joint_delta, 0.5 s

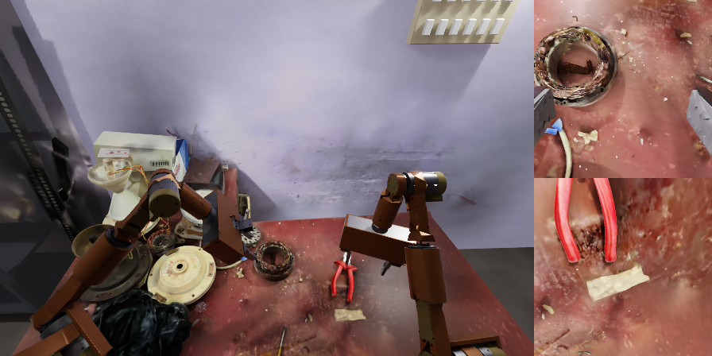R joints 151 -97 -74 -91 -11 131 22, 606 -260 139, 0 0 -100, -35 -94 0, 84. L joints 24 92 -62 -94 -44 96 14, 615 48 213, 11 -54 -83, -98 -18 -1, 59. Base. Head 0 38. Camera 205 2 747, 79 0 -61, 0 -100 0

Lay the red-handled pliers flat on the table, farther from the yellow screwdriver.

L500500500500500500500499 B524504500
